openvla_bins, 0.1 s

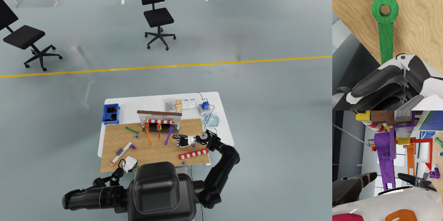R 54 198 1155, -94 -33 -4, -18 40 90, 33, tips -25 117 189, -27 170 196, -32 130 140, -50 131 137, -69 135 136. L -240 441 1194, 23 56 80, 45 -79 42, 13, tips 24 129 188, 25 165 193, 33 132 138, 50 134 137, 68 137 134. Camera 1314, 0 -49 -87

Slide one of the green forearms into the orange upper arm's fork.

128 128 128 128 128 128 100 128 128 128 128 128 128 128 128 128 128 128 128 128 128 128 131 127 128 129 136 146 0 128 128 128 128 128 128 128 128 128 128 128 128 128 128 128
